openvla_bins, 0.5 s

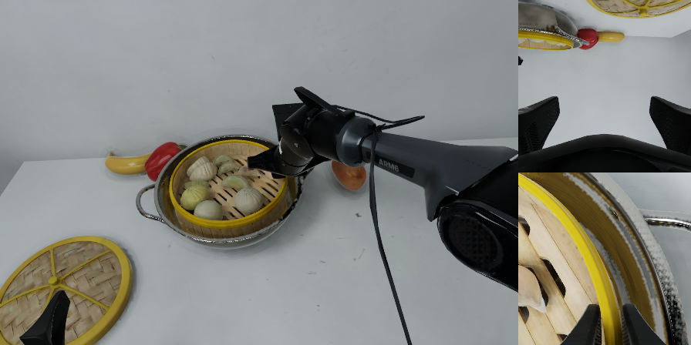R 44 -6 695, -11 24 96, 99 -10 14, 11. L -267 147 389, -2 -54 84, -99 10 4, 100. Camera 551, -7 -72 -70

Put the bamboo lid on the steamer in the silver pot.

126 113 115 130 126 130 52 123 126 136 93 115 142 224
